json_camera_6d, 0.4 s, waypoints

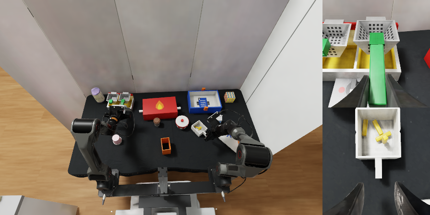R 294 155 1035, -20 27 94, 80 -51 31, 32. L -265 16 1121, 10 -47 88, 100 5 -8, 18. Camera 1042, -3 -55 -83
{"right": {"position": [0.294, 0.155, 1.035], "rotation": [-0.564, -0.818, 0.110, 0.800, -0.510, 0.315], "gripper": 0.032}, "left": {"position": [-0.265, 0.016, 1.121], "rotation": [0.006, -0.880, -0.475, 0.995, 0.051, -0.083], "gripper": 0.018}}

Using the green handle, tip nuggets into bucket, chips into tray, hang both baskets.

{"right": {"position": [0.294, 0.155, 1.035], "rotation": [-0.565, -0.818, 0.110, 0.801, -0.510, 0.314], "gripper": 0.031}, "left": {"position": [-0.262, 0.020, 1.130], "rotation": [0.021, -0.871, -0.491, 0.994, 0.072, -0.085], "gripper": 0.000}}
